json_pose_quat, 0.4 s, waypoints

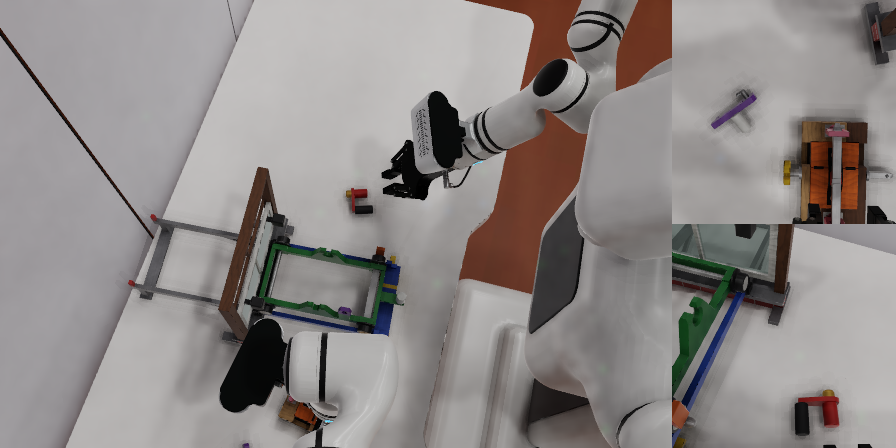R 270 -175 50, 55 11 -83, 34 -93 10, 18. L 253 176 84, 0 0 -100, -13 -99 0, 40. Camera 227 260 949, 11 -36 -93, -96 -29 0
{"right": {"position": [0.270, -0.175, 0.050], "rotation": [0.001, -0.939, -0.180, -0.292], "gripper": 0.018}, "left": {"position": [0.253, 0.176, 0.084], "rotation": [0.001, -0.998, 0.064, 0.002], "gripper": 0.040}}

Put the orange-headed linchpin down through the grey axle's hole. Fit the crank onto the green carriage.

{"right": {"position": [0.305, -0.162, 0.020], "rotation": [-0.003, -0.941, -0.171, -0.292]}, "left": {"position": [0.271, 0.173, 0.036], "rotation": [0.000, -0.998, 0.064, 0.001], "gripper": 0.024}}
